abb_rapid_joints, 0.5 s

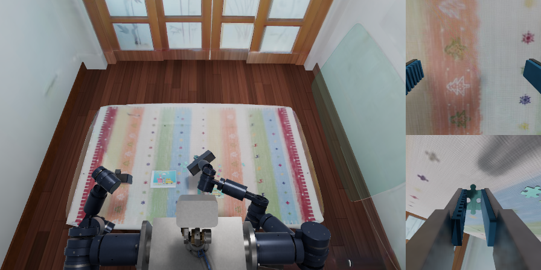R joints 142 -114 18 46 9 -60 33, 564 12 44, 63 23 -74, -57 78 -25, 13. L joints -106 -77 117 -135 -17 128 -36, 383 415 107, 26 -2 -97, -3 -100 2, 92. Camera -124 -4 1357, 55 -2 -84, -1 -100 1
T_ROB_R: MoveAbsJ [141.9,-113.7,18.4,46.0,8.6,-59.6,33.2], vmax, fine, tool0;
T_ROB_R: g_MoveTo 13.5;
T_ROB_L: MoveAbsJ [-106.2,-77.1,116.8,-134.8,-17.0,128.1,-36.2], vmax, fine, tool0;
T_ROB_L: g_MoveTo 91.8;

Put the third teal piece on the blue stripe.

T_ROB_R: MoveAbsJ [139.3,-115.5,6.1,47.0,10.3,-51.0,38.9], vmax, fine, tool0;
T_ROB_R: g_MoveTo 11.1;
T_ROB_L: g_MoveTo 91.7;
